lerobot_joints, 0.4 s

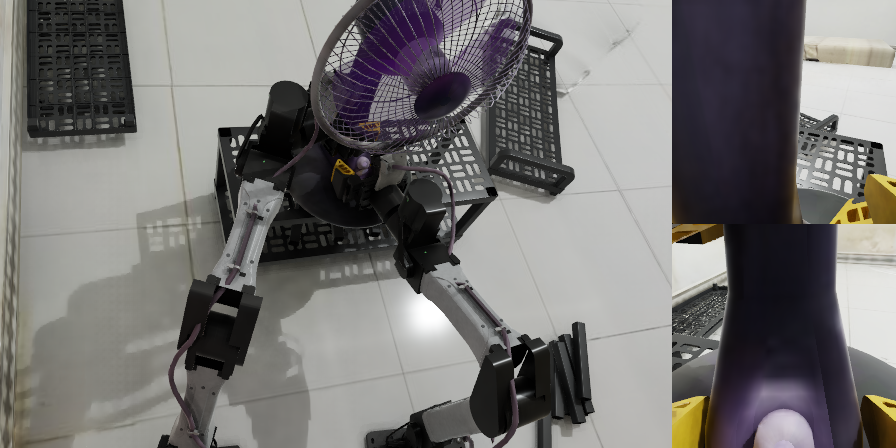R joints 12 86 61 17 -7 -2, 469 -93 303, 93 34 -12, 35 -94 2, 76. L joints -19 117 115 0 45 -1, 510 -75 397, 45 -89 -2, -89 -45 3, 82. Camera -112 217 1093, 47 -26 -84, -13 -96 23
{"right_j1.pos": 12.2, "right_j2.pos": 85.5, "right_j3.pos": 61.4, "right_j4.pos": 17.4, "right_j5.pos": -7.2, "right_j6.pos": -2.3, "right_grip.pos": 80, "left_j1.pos": -18.7, "left_j2.pos": 116.6, "left_j3.pos": 114.9, "left_j4.pos": 0.1, "left_j5.pos": 45.1, "left_j6.pos": -1.0, "left_grip.pos": 87}

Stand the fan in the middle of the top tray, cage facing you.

{"right_j1.pos": 8.3, "right_j2.pos": 83.6, "right_j3.pos": 63.2, "right_j4.pos": 20.5, "right_j5.pos": -10.5, "right_j6.pos": -2.1, "right_grip.pos": 36, "left_j1.pos": -19.7, "left_j2.pos": 120.1, "left_j3.pos": 126.0, "left_j4.pos": -1.2, "left_j5.pos": 46.0, "left_j6.pos": -0.8, "left_grip.pos": 44}
